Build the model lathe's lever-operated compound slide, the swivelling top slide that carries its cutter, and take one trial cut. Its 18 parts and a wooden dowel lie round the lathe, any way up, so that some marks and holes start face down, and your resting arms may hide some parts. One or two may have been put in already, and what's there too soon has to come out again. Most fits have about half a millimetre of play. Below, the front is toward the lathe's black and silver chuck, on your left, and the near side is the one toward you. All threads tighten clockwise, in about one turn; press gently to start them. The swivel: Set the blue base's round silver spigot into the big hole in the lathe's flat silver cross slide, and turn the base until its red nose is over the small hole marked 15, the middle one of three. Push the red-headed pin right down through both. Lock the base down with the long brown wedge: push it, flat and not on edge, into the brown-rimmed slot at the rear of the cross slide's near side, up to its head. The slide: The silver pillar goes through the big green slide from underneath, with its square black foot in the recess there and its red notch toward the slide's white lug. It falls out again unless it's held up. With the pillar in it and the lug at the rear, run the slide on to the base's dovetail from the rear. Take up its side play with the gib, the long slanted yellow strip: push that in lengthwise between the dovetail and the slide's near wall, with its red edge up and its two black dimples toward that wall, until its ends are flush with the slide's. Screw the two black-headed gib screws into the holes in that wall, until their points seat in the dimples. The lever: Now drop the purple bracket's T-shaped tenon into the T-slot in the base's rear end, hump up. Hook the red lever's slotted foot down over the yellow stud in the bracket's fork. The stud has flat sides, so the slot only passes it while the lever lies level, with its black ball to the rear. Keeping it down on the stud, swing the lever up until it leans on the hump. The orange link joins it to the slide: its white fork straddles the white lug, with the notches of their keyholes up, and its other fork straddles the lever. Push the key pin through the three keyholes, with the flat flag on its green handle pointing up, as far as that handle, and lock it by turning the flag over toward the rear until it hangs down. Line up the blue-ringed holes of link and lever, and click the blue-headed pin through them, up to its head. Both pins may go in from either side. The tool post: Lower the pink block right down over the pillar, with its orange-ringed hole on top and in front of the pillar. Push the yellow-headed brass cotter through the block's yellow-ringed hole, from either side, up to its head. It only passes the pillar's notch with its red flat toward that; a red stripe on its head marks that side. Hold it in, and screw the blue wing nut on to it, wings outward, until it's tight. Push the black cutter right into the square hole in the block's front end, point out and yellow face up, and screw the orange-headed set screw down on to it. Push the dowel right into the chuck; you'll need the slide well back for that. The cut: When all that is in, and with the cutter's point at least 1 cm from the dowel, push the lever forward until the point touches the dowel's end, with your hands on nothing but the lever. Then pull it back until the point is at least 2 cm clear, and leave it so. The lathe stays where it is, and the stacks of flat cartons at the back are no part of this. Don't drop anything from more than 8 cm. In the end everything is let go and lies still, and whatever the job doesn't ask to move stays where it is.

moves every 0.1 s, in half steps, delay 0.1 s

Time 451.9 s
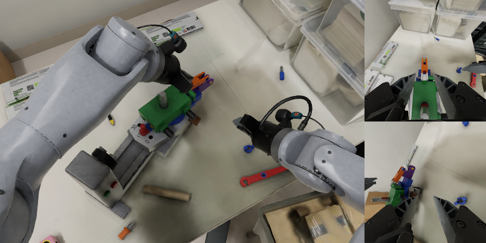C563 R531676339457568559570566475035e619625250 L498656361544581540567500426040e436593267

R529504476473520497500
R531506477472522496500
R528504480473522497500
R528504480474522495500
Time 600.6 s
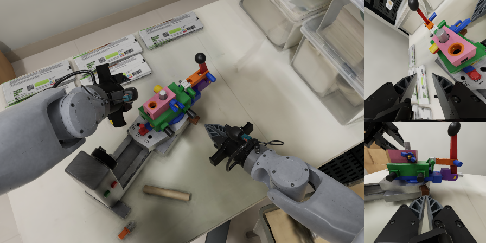C563 R510684344435532569572496569002e605641246 L463663359529565570527565429033e420577254

R496504505 L471500505495464485500
R496500499 L471502503495466483500
R496500499 L471502503495466483500
R496500499 L470504502493464485500
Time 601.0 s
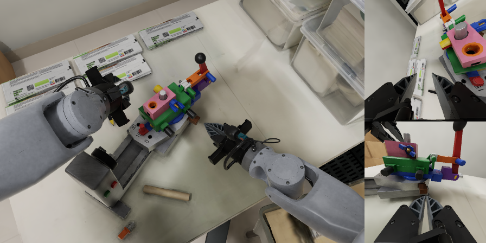C563 R510686345436534569571492569002e605641248 L458664359518566573551557435033e418580252

R496500499 L471504503493464485500
R496500499 L473506503495466485500
L472508501495466485500e494532494
L472510501495464485500e495534496
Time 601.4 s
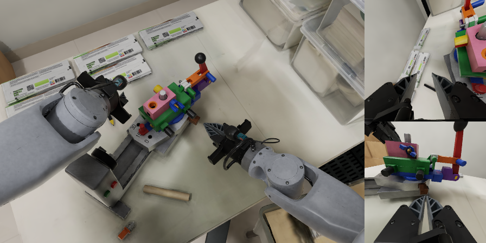C563 R510686345436533569571491570002e605641249 L454666359507569572571547448033e417584252

L474512502493464485500
L477514500493464485500
L480512502495464485500
L490516499495468485500
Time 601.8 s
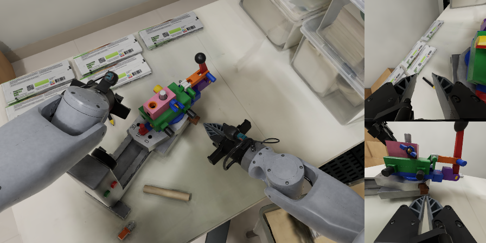C563 R510686345436533569571491570002e605641249 L449669359496572569587536467033e417590251

L494518500493468485500
L496520499492468487500
L500520500494468487500
L503520499493466485500
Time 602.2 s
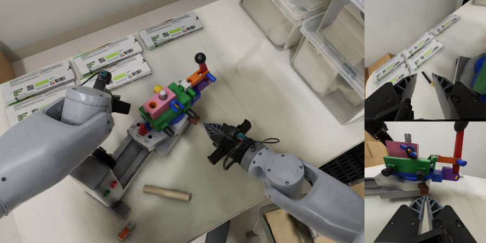C563 R510686345436533569571491570002e605641249 L446673357487577563596525489033e419596253

L502520501493466485500
L501518503495468485500
L502520501495468485500
L500520500495466485500
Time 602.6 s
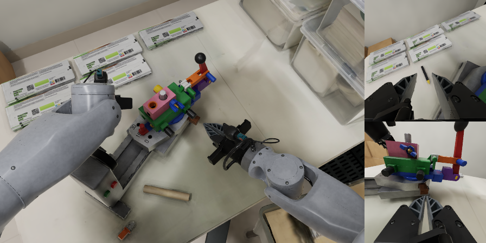C563 R510686345436533569571491570002e605641249 L445678356481582555598514512033e422601255

L502520501495466485500
L502520501493468483500
L504520501493468483500
L501520503497476490500
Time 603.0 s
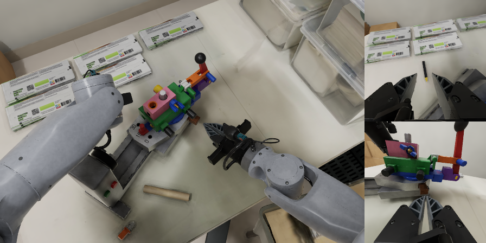C563 R510686345436533569571491570002e605641249 L444683355478587545593505536033e426605257

L507518505498490495500
L506516502497494497500
L503512503
L506510502501496498500
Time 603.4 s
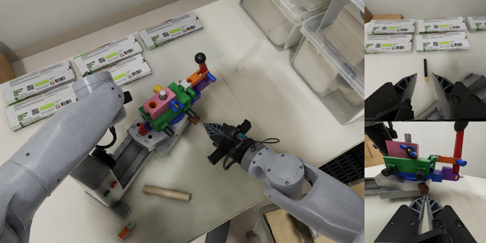C563 R510686345436533569571491570002e605641249 L443687355478588541590502544033e429608259

L505508504501496498500
L505508504499496497500
L505506504
L505506504499496497500
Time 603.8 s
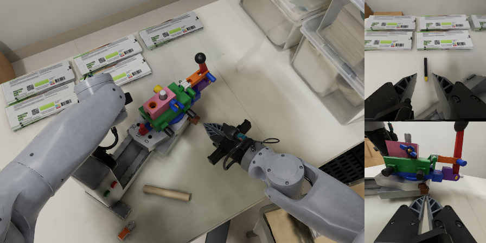C563 R510686345436533569571491570002e605641249 L443689355477589540588501547033e430609259

L505502504
L505498504
L505496504
L505496504
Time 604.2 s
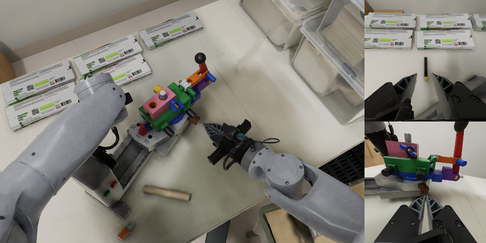C563 R510686345436533569571491570002e605641249 L443690355478589540588501548033e431609260

L505496504
L503498503
hold
hold
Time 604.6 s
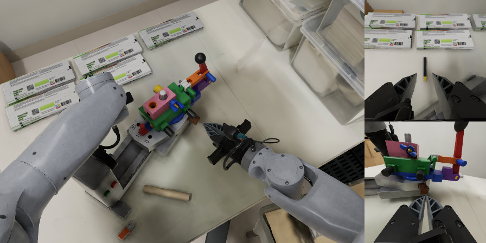C563 R510686345436533569571491570002e605641249 L444690355478589540588501548033e431609260

hold
R492500504
R487500506498498499500
R492500506
R492500506
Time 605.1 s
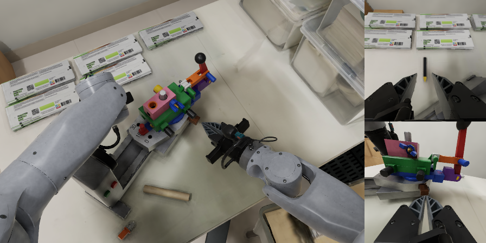C563 R508686346436534569571491570002e604642250 L444690356478589540588501548033e431609260

R490502505
R488500504
R492500504
R492500504
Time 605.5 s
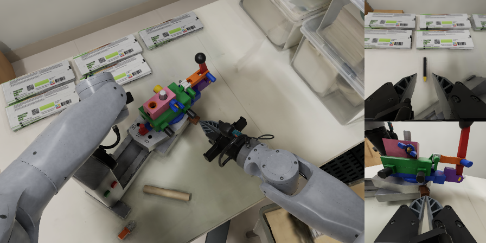C563 R507686347436534569571491570002e603643251 L444690356478589540588501548033e431609260

R490500503
R490500503
R493498502
R493496502501498503505
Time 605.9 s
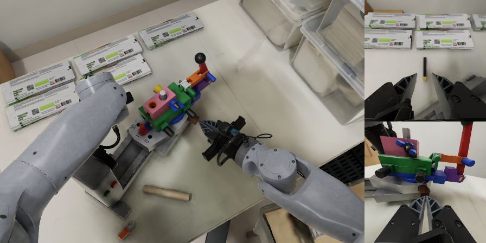C563 R506687348436535569571491570001e603643251 L444690356478589540588501548033e431609260

R494494500501498504505
R494494500
R494494500
R494494500
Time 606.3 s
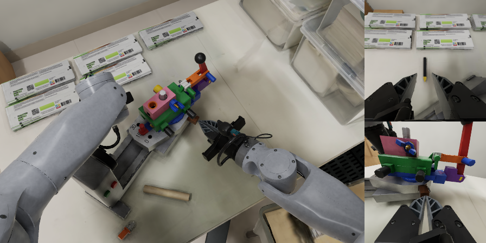C563 R506687348436534569570491570001e603643251 L444690356478589540588501548033e431610260

R494494500
R494494500
R494494500
R494494500
R494494500
R494494500
R494494500
R507490486 L496516505
R521486469500498500500 L494534511
R509486450503492497500 L493548508499502502500
R486484436506488496500 L494550504
R479484444506490496500 L495542502
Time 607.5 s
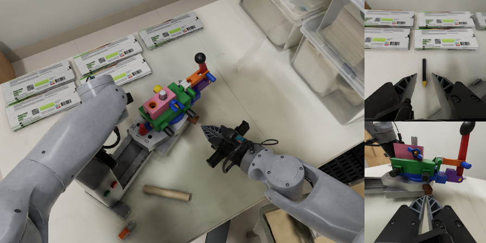C563 R507684341434533567568489573001e606640248 L443696358478589541588500548033e434612261

R468484446505490498500 L497528501
R456480449506488496500 L498520499
R449478446506486496500 L498516499
R467484467503490499500 L499512497
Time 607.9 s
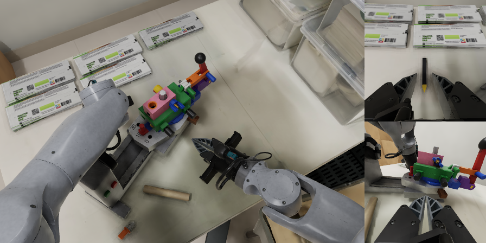C563 R500681330430533563561483577001e608639247 L442700359478589541588500548033e438614263

R465482473504492499500 L501506498498502499466
R450476468508490496500e484516499 L501504498498502499466
R441472463505488498500 L499504497500500500480
R459478477502492501500 L501504498500500500491
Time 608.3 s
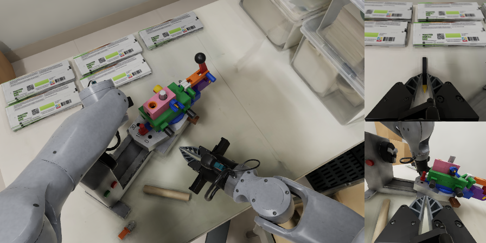C563 R492678324427533559555478581001e606640247 L442701359478589540588500547010e438614263

R466480482504492499500 L499504497500500500491
R466484482505492498500 L499504497499500502491
R468482482504494499500 L499502497
R473484486502494501500 L499502497
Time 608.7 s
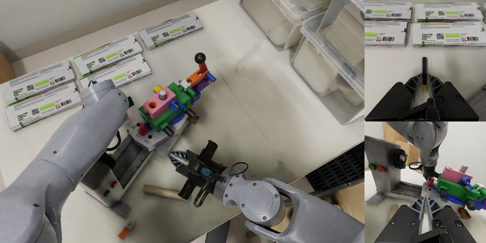C563 R486675320424533556550474583001e604642249 L443701359478589540588500547010e438614263

R479488488 L499504497
R482490490502496501500 L499504497
R486490491
R487490494
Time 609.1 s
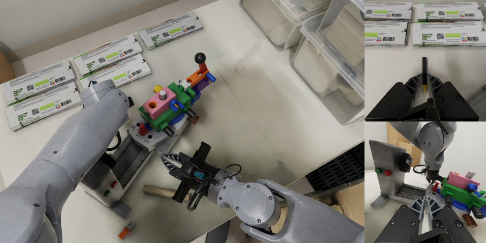C563 R482673318423532555548473584001e602644250 L443701359478589540588500547010e438614263

R487492494502498501500
R489492494
R491494495500498500500
R491494495
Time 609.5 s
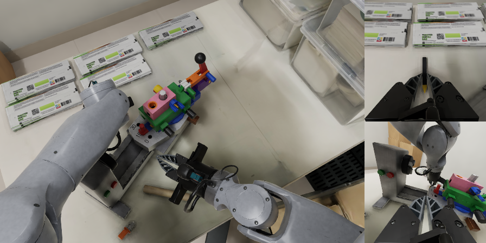C563 R480672317422532554547472584001e601644250 L442701359478589540588500547010e438614263

R492494497
R494494498
R496496499
R499496497
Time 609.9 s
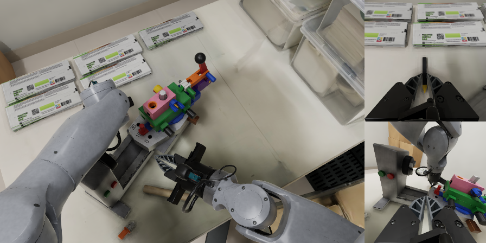C563 R479672316422532554547472584001e601645250 L442701359478589540588500547010e438614263

R499496497
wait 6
L499482497
L499460497
L493442502501512498491
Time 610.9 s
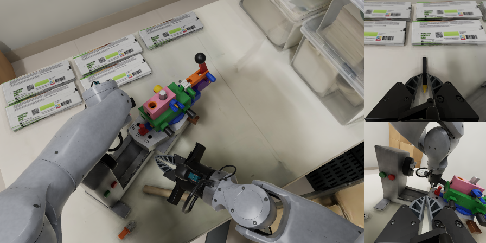C563 R479671316422532553546473584001e601645250 L444700358478589540589501546010e437613262

L488436504503524499491
L487438502502530501491
L488440498502534501491
L489440496502534501491
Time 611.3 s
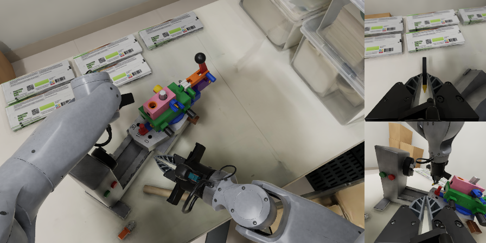C563 R479671316422532553546473584001e601645250 L446689358488589543596500528010e430607260

L487442494502534501491
L495446490502534501491
L498450482501534503491
L505456474501534503491
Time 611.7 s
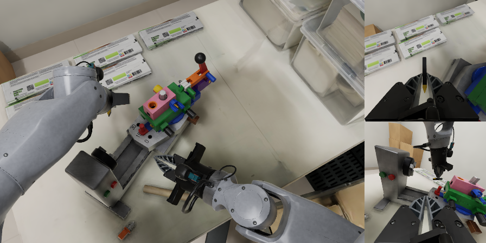C563 R479671316422532553546473584001e601645250 L448680356500589545600500501010e423600256

L507460468502534501491
L511468463502534501491
L509472461502534501491e476450477
L514476460500534500491e481446481
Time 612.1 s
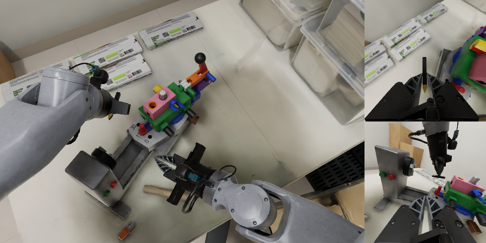C563 R479671316422532553546473584001e601645250 L453674349512589544597500474010e417593252

L509474463501534503491
L513478462502534501491
L513480462502532501491
L514482467502530501491
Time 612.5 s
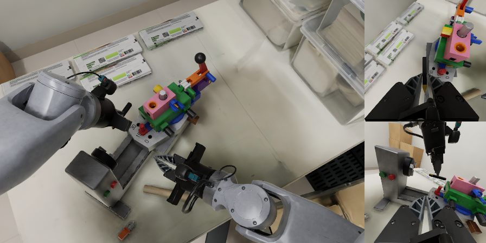C563 R479671316422532553546473584001e601645250 L458671340524589539586500449010e415585248

L511482474502526501491
L507484479502520501491
L500488489502510501491
L499490496500506500491
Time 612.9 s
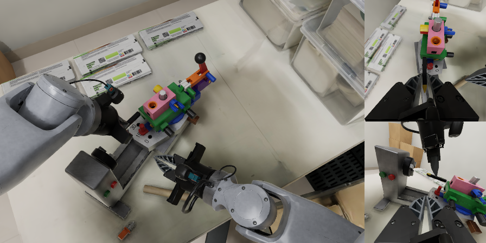C563 R479671316422532553546473584001e601645250 L462669335530589534575500434010e414582247

L503488497501508498491e502482501
L506488500503508499491
L509490499502506501491
L511492498502506501491
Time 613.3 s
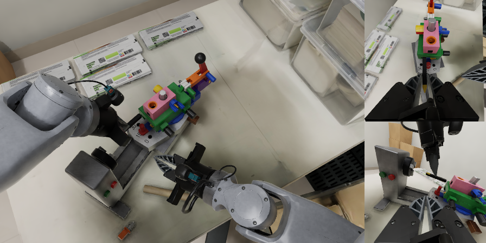C563 R479671316422532553546473584001e601645250 L463668333532589533572500430010e414580247

L511490500502508501491
L511490500502508501491
L513490500502506501491
L508492501
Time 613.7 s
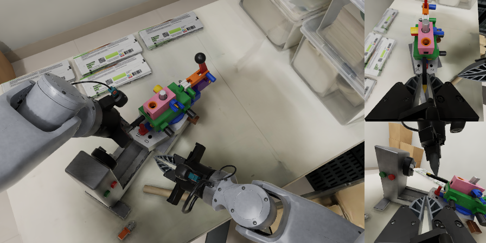C563 R479671316422532553546473584001e601645250 L465668332533589532569500427010e414579247

L505494504
L502494505
L501494503
L501494503
L501494504
L501494504
L501494504
L501494504
L501494504
L501494504
L501494503
L501496503
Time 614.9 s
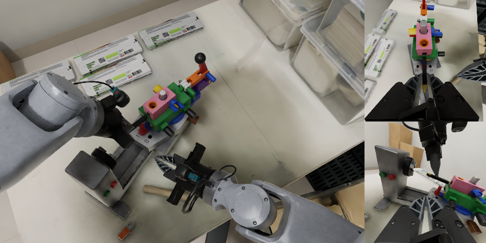C563 R479671316422532553546473584001e601645250 L465667332534589532568500427010e414579247

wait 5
L506494502500496500491
L509494503499494502491
L510496501
L508500503
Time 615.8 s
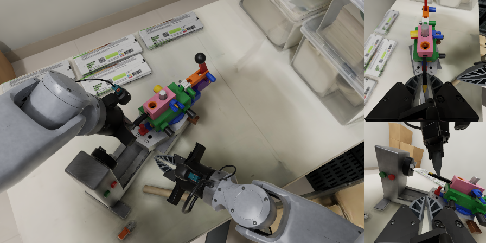C563 R479671316422532553546473584001e601645250 L466666333532589533570501428010e415578248

L505500504
L505500504
L505502504
L507502505
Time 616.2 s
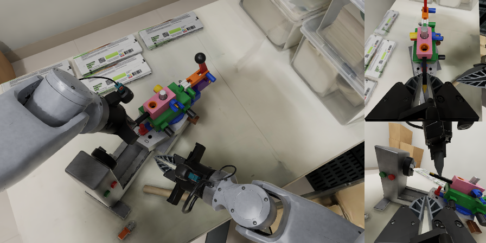C563 R479671316422532553546473584001e601645250 L467666334532589532570501428010e415578249

L507502505
L507500505
L504500501
hold
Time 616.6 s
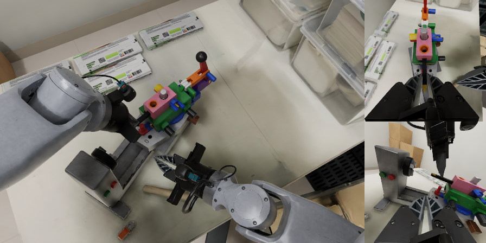C563 R479671316422532553546473584001e601645250 L468666335532589532569501428010e416579250

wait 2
L505502504
L508504507497500501491
L514504513
L521502520
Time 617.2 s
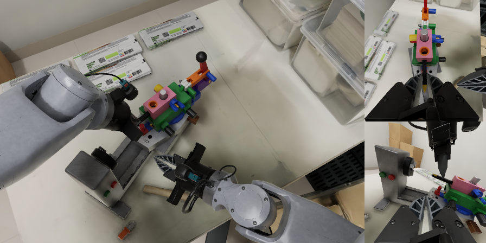C563 R479671316422532553546473584001e601645250 L470666336532589532570501428010e418579251

L522502521
L523502519
L523502519
L521502518
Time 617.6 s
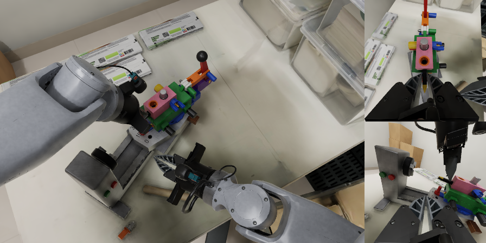C563 R479671316422532553546473584001e601645250 L474666340532590531569501428010e421580255

L522502521
L524502521
L515502512
L514502509
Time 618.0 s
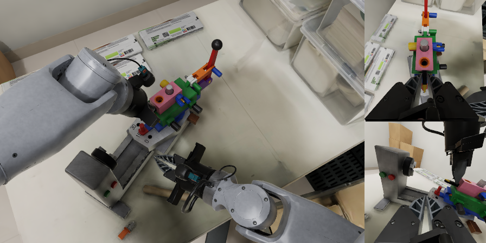C563 R479671316422532553546473584001e601645250 L478666344532590531569501428010e425581259

L513500511
L515500512e519492513
L510502508e514490509
L506502506
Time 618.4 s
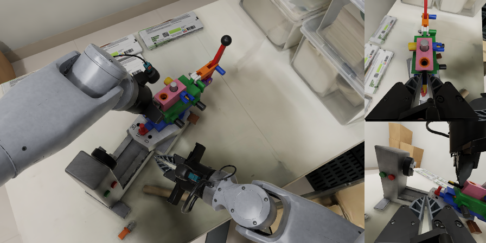C563 R479671316422532553546473584001e601645250 L480666346532589531570500428010e427580261

L506502506
L508502507
L508502507
L509502505
